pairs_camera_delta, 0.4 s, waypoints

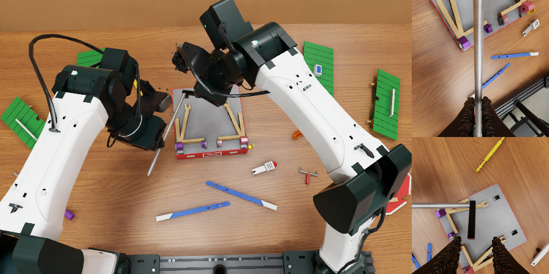R -9 -112 633, -42 10 90, 36 -89 27, 30. L -107 15 622, 36 38 85, 86 20 -46, 7. Camera 789, 0 -35 -94

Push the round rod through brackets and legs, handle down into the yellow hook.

R: position x=-7 y=+10 z=+21 rotation rx=-1.3 ry=+1.2 rz=-0.9 grip=+1 | L: position x=+0 y=+0 z=+0 rotation rx=+0.0 ry=-0.1 rz=+0.1 grip=-7
